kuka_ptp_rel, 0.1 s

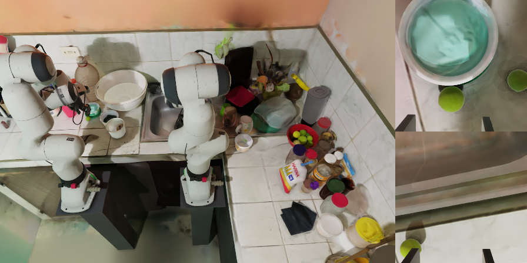R joints -2 -16 7 -169 9 143 8, 286 -275 101, -15 4 -99, -19 -98 -1, 57. L joints -1 8 11 -150 -14 164 36, 462 389 80, 13 -3 -99, -24 -97 0, 60. Camera -599 -267 1189, 62 -3 -78, -5 -100 0

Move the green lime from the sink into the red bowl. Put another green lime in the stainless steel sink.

R: PTP_REL {A1 1.07, A2 0.55, A3 0.82, A4 -0.14, A5 0.93, A6 0.74, A7 1.01}
R: GRIP(57.4)
L: PTP_REL {A1 0.07, A2 0.04, A3 -0.09, A4 0.05, A5 0.08, A6 -0.01, A7 -0.08}
L: GRIP(59.1)
